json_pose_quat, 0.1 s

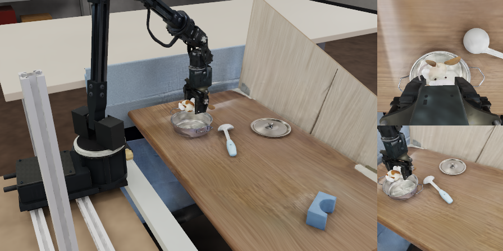R 255 133 62, -1 0 -100, 7 -100 0, 40. Camera -90 -612 448, 35 81 -47, 91 -40 0
{"arm": {"position": [0.255, 0.133, 0.062], "rotation": [0.001, 0.999, 0.036, -0.003], "gripper": 0.040}}

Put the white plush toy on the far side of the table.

{"arm": {"gripper": 0.034}}
